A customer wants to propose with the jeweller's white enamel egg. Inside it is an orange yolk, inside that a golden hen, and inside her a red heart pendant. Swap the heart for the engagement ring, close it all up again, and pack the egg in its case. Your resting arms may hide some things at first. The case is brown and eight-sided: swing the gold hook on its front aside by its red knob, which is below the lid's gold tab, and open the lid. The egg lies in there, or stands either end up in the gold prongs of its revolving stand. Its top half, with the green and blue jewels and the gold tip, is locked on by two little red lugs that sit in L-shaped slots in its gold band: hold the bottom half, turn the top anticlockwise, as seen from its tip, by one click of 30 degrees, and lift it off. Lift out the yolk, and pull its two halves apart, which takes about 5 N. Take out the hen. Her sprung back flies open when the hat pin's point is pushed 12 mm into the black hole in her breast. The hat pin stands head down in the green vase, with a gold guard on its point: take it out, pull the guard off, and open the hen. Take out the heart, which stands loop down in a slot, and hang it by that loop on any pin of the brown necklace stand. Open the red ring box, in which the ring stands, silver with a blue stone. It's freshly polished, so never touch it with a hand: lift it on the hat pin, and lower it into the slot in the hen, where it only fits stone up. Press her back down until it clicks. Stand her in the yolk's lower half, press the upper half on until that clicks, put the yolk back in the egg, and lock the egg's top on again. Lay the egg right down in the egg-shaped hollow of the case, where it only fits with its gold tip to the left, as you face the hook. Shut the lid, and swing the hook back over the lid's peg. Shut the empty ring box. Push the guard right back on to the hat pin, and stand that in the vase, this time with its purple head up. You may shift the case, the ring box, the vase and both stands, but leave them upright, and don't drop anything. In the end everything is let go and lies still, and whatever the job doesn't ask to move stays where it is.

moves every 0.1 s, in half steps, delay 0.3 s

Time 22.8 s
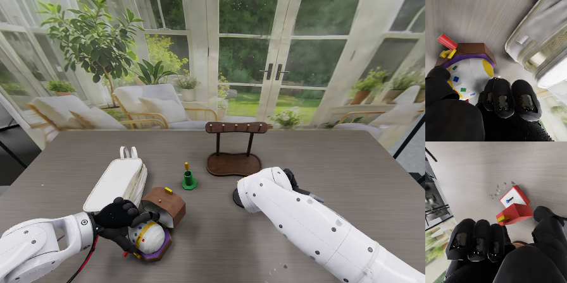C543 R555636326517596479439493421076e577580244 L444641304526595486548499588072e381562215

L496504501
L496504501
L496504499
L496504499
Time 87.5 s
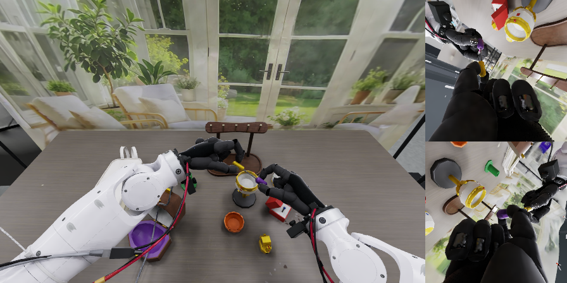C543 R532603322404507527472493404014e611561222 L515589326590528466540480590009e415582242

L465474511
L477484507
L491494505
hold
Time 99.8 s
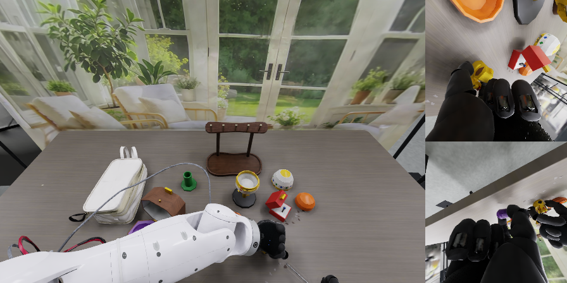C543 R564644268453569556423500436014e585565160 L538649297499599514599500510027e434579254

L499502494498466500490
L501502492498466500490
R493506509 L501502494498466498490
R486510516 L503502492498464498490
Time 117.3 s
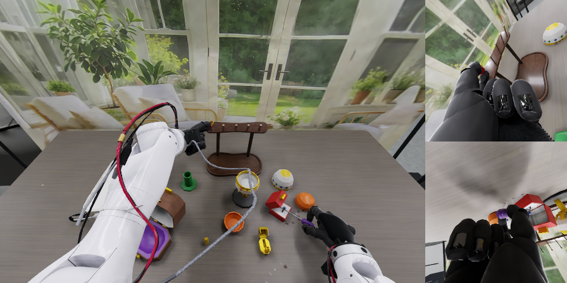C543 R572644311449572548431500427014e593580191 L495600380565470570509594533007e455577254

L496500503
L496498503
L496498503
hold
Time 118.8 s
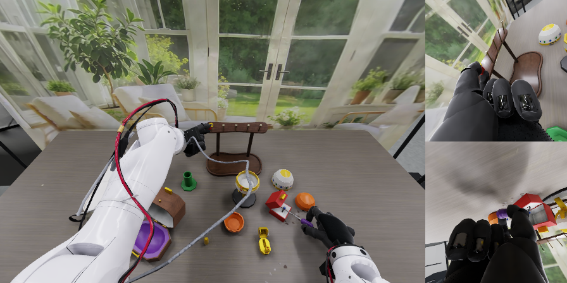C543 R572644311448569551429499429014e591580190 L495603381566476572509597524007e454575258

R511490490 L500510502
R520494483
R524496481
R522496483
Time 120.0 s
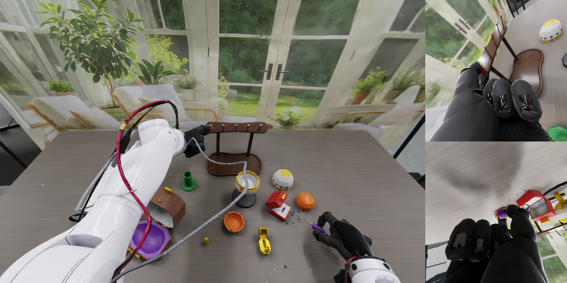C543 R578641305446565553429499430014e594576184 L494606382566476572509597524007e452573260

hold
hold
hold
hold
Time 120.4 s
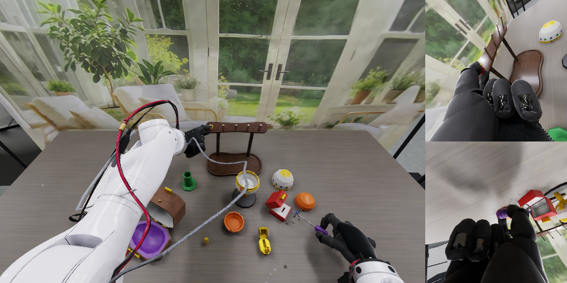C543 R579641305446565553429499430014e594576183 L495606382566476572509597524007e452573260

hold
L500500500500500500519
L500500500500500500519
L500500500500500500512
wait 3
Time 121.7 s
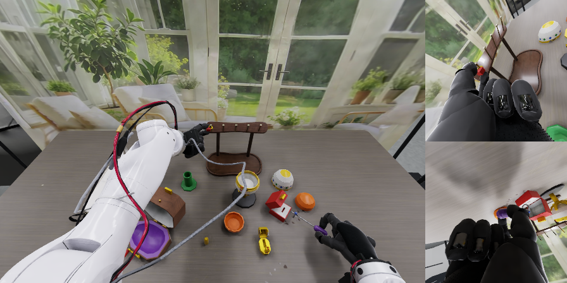C543 R577639303441565549436500423014e597573183 L492606379566476571509597524019e449576258

R468494488500468498490 L500512484525524517500
R466500491498468498490 L501512482525524517500
R465500495498466498490 L503512481525524517500
R463502497499468496490 L505514479524524515500
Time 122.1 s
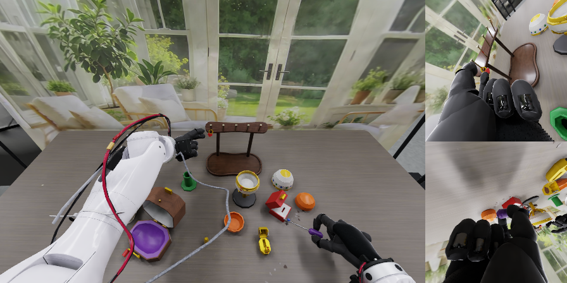C543 R570637300432565534455500410014e603568185 L490607376578471556505591540019e442579255

R461504495499468496490 L505510479524524515500
R456506492500468498490 L505510477524522515500
R458508492500468498490 L507508477526522514500
R471522494500476498490 L511510474526524514500
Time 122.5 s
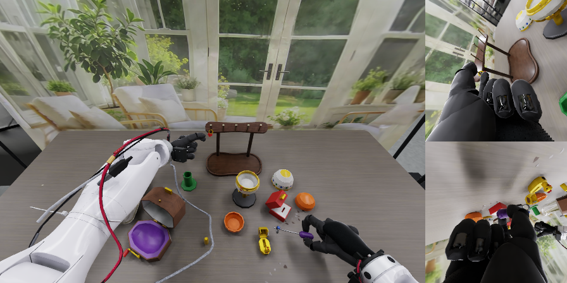C543 R562637299427566517478500402014e606566190 L491608372589471536504583556019e436578255

R486534498500484498490 L511510474525524517500
R494526501498494500490 L512508474525524517500
R498510502 L514506474524524515500
L514506472524524515500
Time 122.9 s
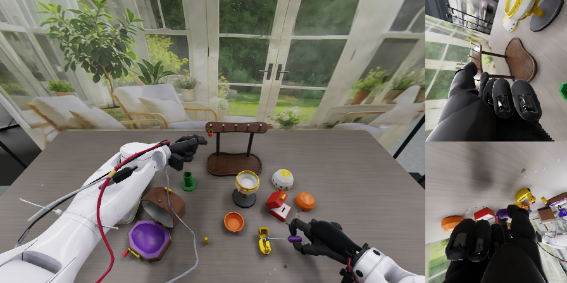C543 R556641297426567503496500400014e606567194 L493610367596476516506571570019e432578255

L514506470526524514500
L516506469526524514500
L516508469524522515500
L518506467524522515500
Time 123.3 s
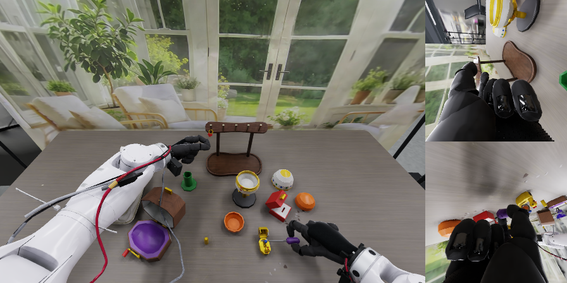C543 R555641297426567503496500400014e606569195 L496610361599485495512557581019e430576256

L519504465524524515500
L521502465526526512540
L522502467526524512540
L519506465524524515539
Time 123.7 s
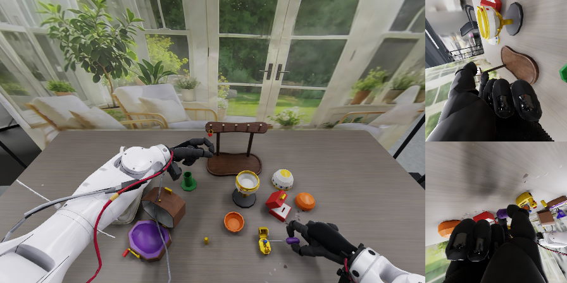C543 R555642297426567503496499400014e606569195 L499611354597498478521544588019e429576257

L521506465526524514522
L523502464526524514510
L523504462526524514500
L523504462526524512500
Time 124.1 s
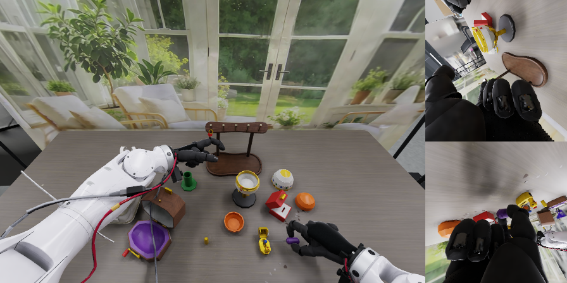C543 R555642297426567503496499400014e606569195 L504612347592513462533529590076e428575257

L525506464526524512500
L525508462526524514500
L525508462526524514500
L525510462526524514500
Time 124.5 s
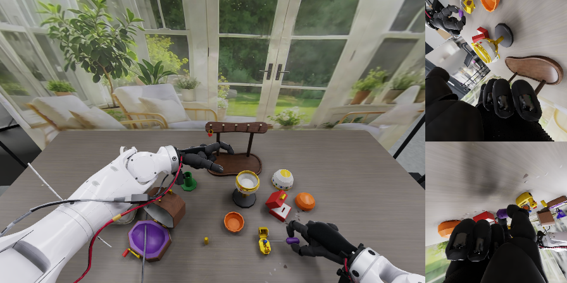C543 R555642297426567503496499400014e606569195 L508614340582530451546516587076e427574258

L527510462526524514500
L527512460526524512500
L527514460526526512500
L527518460524526515500
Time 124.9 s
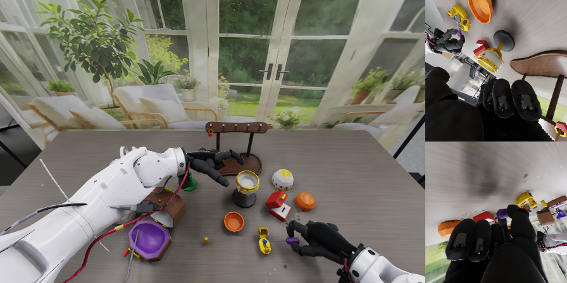C543 R555642297426567503496499400014e606569195 L513616332569548446559506581076e426574258

L527516462524524515500
L531516459526524512500
L529520460526524512500
L529522460526526514500
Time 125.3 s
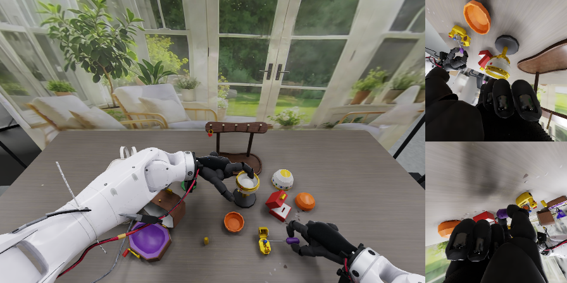C543 R555642297426567503496499400014e606569195 L517620325554564446572499570076e426573258

L529522460526526514500
L531524459526526512500
L529528460524524515500
L527528460524524515500e506490511
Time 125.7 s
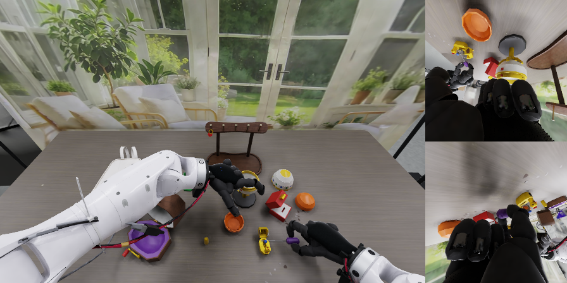C543 R555642297426567503496499400014e606569195 L522625317537579452583495556076e427573259

L527526464526524512500e506488511
L515516478516516510500
L513514480513512508500
L516514482515514508500
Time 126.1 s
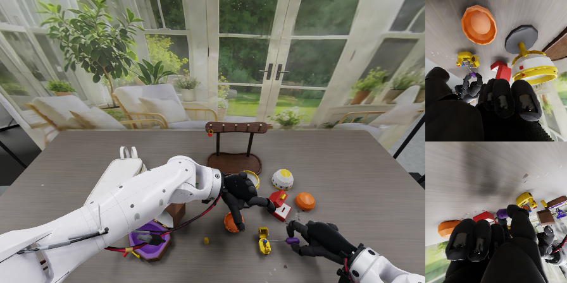C543 R555642297426567503496499400014e606569195 L527631310521590462592495540076e428572260

L517516477515514506500
L512508486511510505500
L510506486509508505500
L510506488509508505500
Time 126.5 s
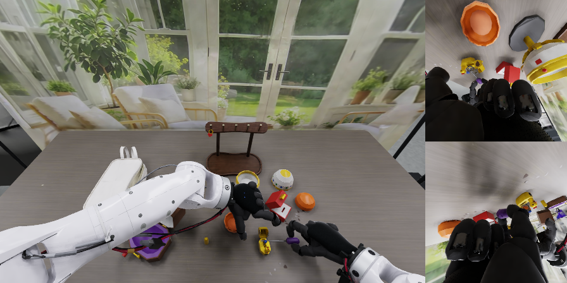C543 R555642297426567503496499400014e606569195 L529634306513594470595497531076e429572261

L510506488509508505500
L510506488509508505500
L512506488509508505500
L510506488508508503500
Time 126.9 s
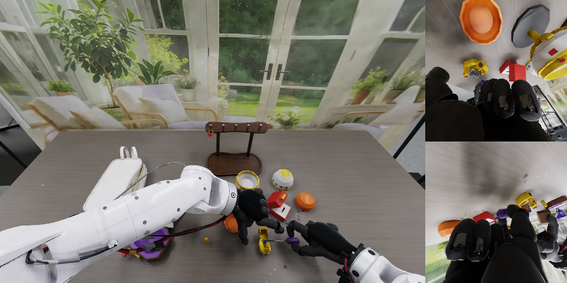C543 R555642297426567503496499400014e606569195 L530636304508596475597499526076e430571261

L507502495506504501500
L504498497
hold
hold
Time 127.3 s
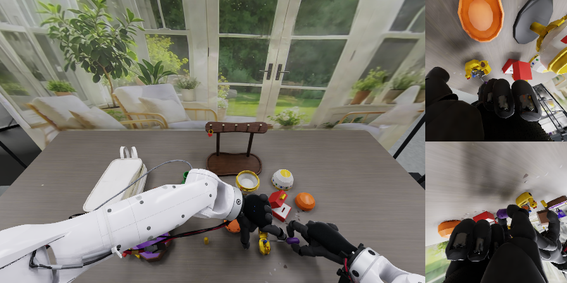C543 R555642297426567503496499400014e606569195 L532637302505598479598500521076e431571261

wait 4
R500504500
R500508498
R498508498
R498506500
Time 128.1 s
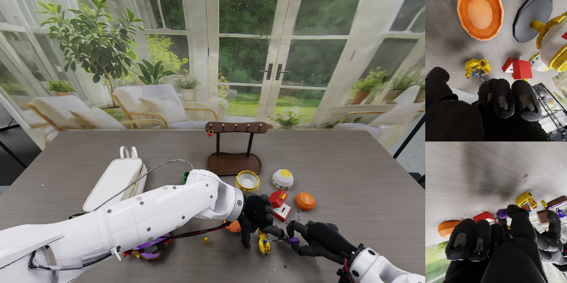C543 R555642297425567502496499400014e605569195 L532637302505598480598500521076e431571261

R500504500
R500504500
hold
hold
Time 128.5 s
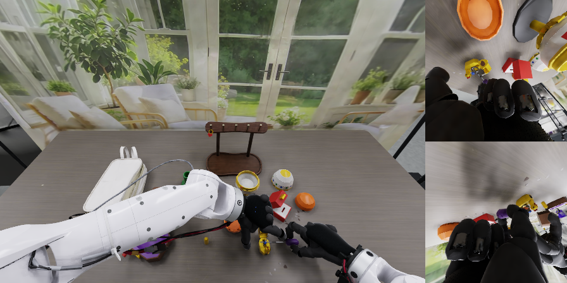C543 R555644297425567502496499400014e605570195 L532637302505598480598500521076e431571261

hold
hold
hold
hold
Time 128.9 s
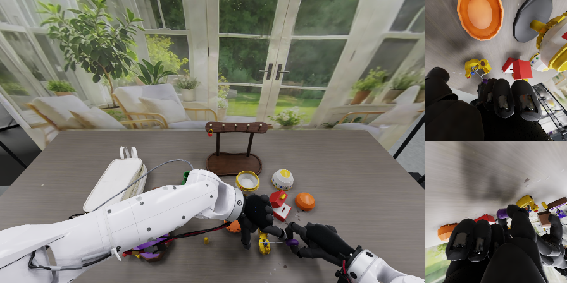C543 R555644297425567502496499400014e605570195 L532637302505598480598500521076e431571261

R501502504
R501504506
R501506506
R499506504
R498506502
R500506502
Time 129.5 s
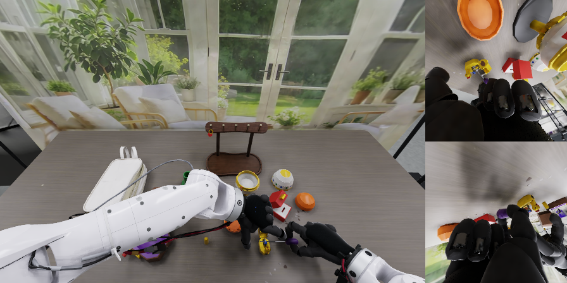C543 R555644298425567503496499400014e604571196 L532637302505598480598500521076e431571261

R502506498
R501506496
R499504496
R499504496
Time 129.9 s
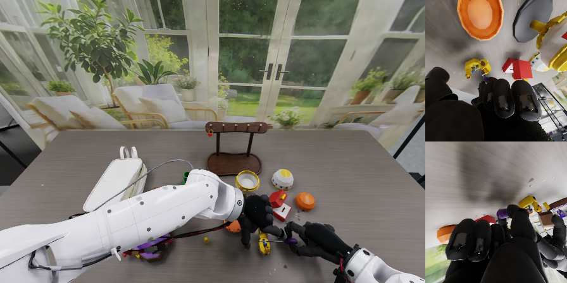C543 R555645298426567503496500400014e604571196 L532637302505598480598500521077e431571261

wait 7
R500502498500494500490
R499504494500488502490
R502498500502492502490
R505492505
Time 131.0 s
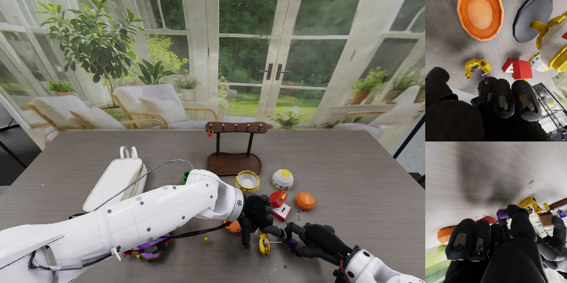C543 R555646297425566501498499400014e604571197 L532637302505598480598500521077e431571261

R503488506
R501486506
R503490508
R501492508
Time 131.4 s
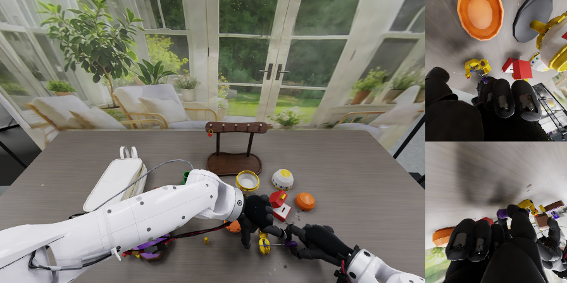C543 R555646297425566499501500400014e604571198 L532637302505598480598500521077e431571261

R501498508
R503502506
R503506504
R500508502
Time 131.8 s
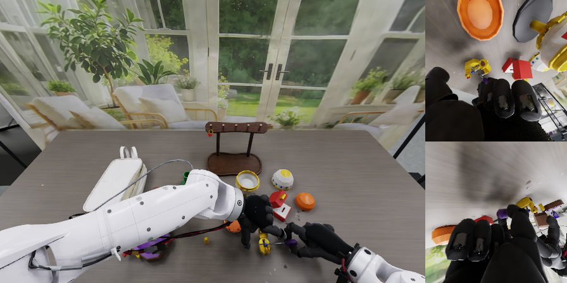C543 R555645297425566499501500400014e604571198 L532637302505598480598500521077e431571261

R499504504
R499500504
R501498504
R501498504
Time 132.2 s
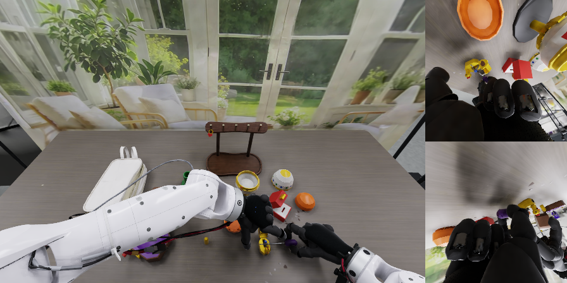C543 R555647297425566499501500400014e604572198 L532637302505598480598500521077e431571261

R500498502
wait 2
R508498501
R518498501
R518500501
R519500503
R517498504
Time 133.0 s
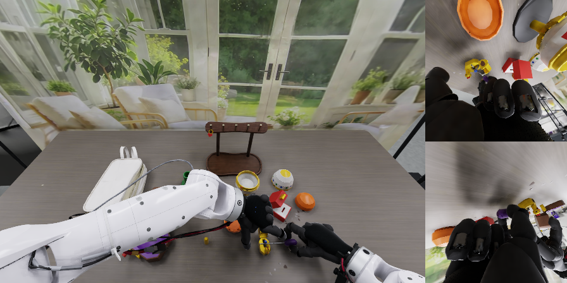C543 R556646297425566499502500400014e604572198 L532637302505598480598500521077e431571261

R519498503
R519498503
R519500503500498500490
R521500503
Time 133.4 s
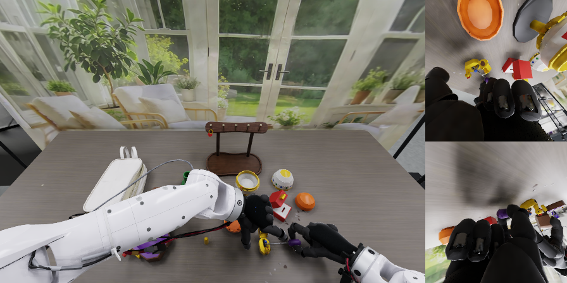C543 R559647298425566499502500400014e604571199 L532637302505598480598500521077e431571261

R515498504
R506500503
R504498501
hold
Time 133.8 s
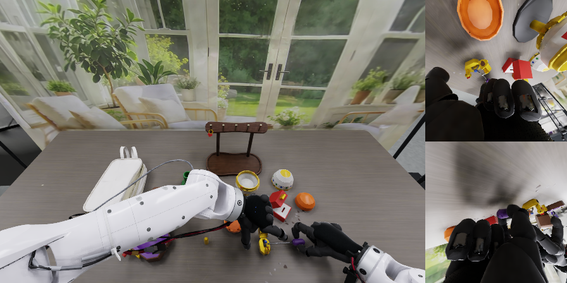C543 R562647298425566498503500400014e605571200 L532637302505598480598500521077e431571261

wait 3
R520492485 L514502512494510501500
R538482468 L525504523490520499500
R534466457499502506490 L526508529492520499469
R518450453500502512490 L516518524492516501469
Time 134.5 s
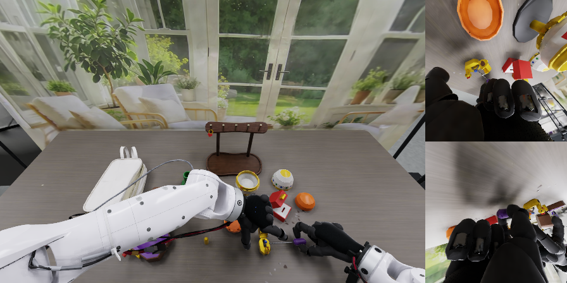C543 R563646297424565498503500400014e606569198 L533638302504597478598500518077e434570263

R508452456502500512490 L510520517492514503487
R499448464502500512490 L505520507496508503500
R490440471502502516490 L500522500
R484436474502502516490 L497524496
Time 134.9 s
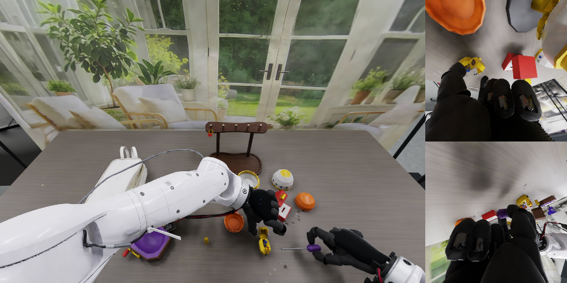C543 R568637290420560500501502400014e611560194 L537640306502596471600499505045e447566267

R473446496500504516490 L501514494e514492502
R462454517501506518490 L499506496e509490505
R459458528503506518490 L496504501
R473472520502504512490
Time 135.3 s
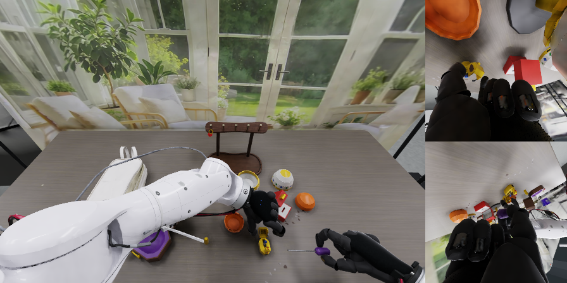C543 R565624286413550503498503400014e614553191 L538643305503595470600499505045e453564267

R493476519501506508490
R505478522499508506490
R507478521499506506490
R506484515499504504490
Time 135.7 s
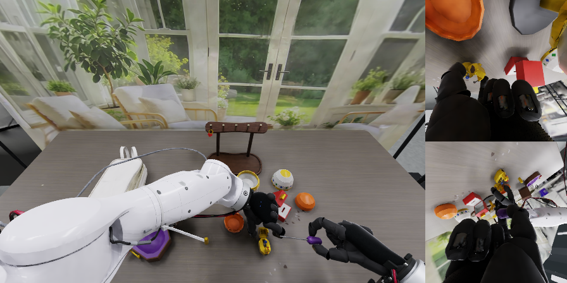C543 R560618291409541507493503400014e614554190 L537643305501596471600500504045e453563268

R506486513500504502490
R504486512500504502490
R503488510500504502490
R505492509498504502490
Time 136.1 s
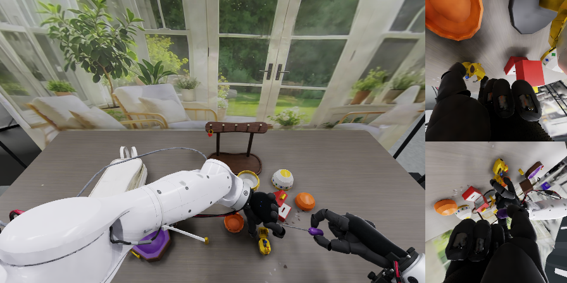C543 R561614294408538511489503401014e614553191 L537643306501596471600500504045e453563268

R505492509
R503492508500502502490 Le507490505
R501496504 Le507490505
L494504501
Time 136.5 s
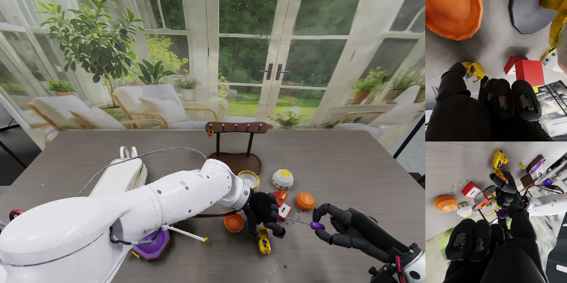C543 R562612296408536513487502401014e615553191 L537643306501596471600500504045e453563268

hold
hold
hold
hold
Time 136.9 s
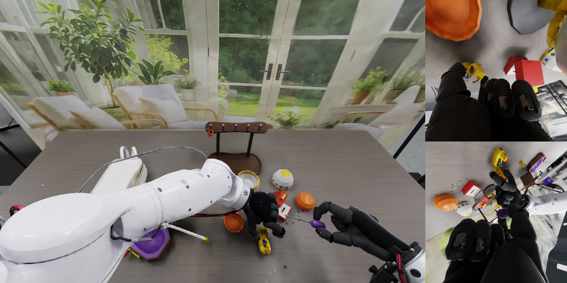C543 R562611296407535514486502401014e615553191 L537643306501596472600500504045e453562268

hold
hold
hold
hold
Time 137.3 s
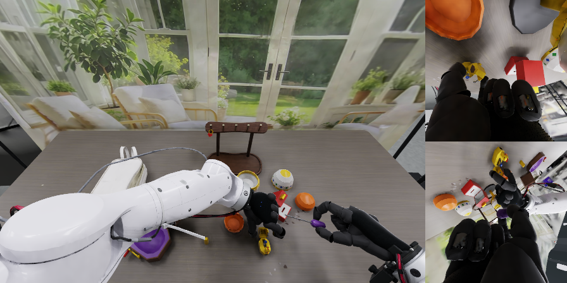C543 R562611297407535514486502401014e615553191 L537643305501596471600500504045e453562268

hold
L500498500500502500495
L500498500500502500495
L500500500500500500495
L502500498500500500495
L502500498500500500495
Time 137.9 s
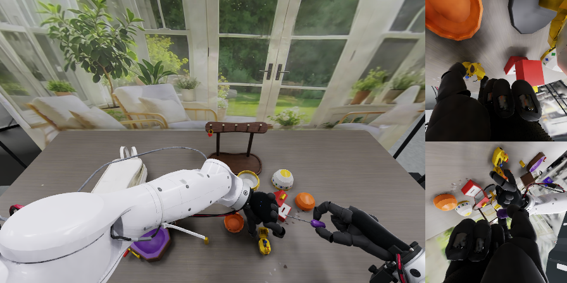C543 R562611297407535514486502401014e615553191 L537643306501596471600500504043e453562268

L500500500500500500495
L500500500500500500495
L500500500500500500495
L500500500500500500495
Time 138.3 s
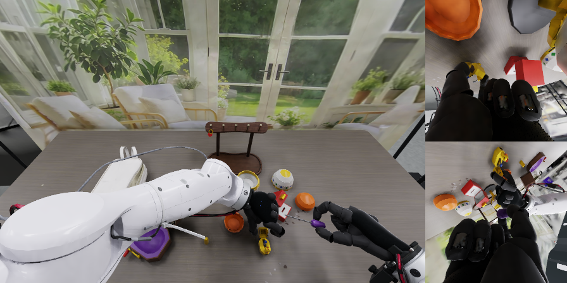C543 R562611297407535514486502401014e615553191 L537643306501596471600500504034e453562269

L500500500500500500495
L500500500500500500495
L500500500500500500495
L500500500500500500495
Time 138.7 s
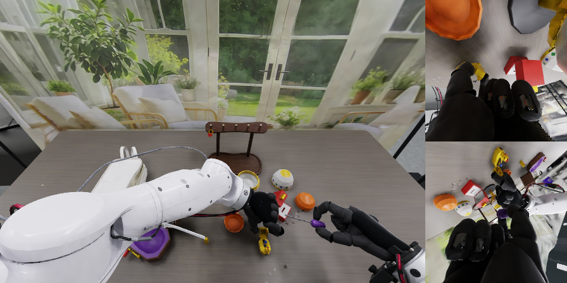C543 R562611297407535514486502401014e615553191 L537643306501596471600500504025e453562269

L500500500500500500495
L500500500500500500495
L500500500500500500495
L500498498514500500509
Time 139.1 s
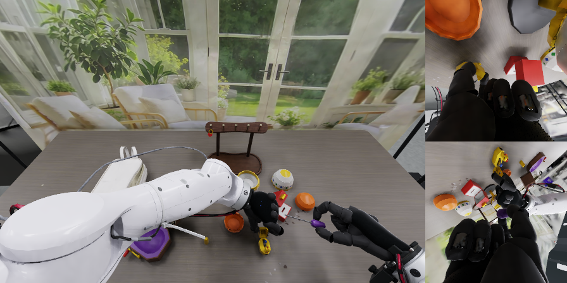C543 R562611297407535514486502401014e615553191 L537643306501596471600500504022e453562269

L501496496531502502500
L502494488536502501500
L504494483538502499500
L501494482536502499500
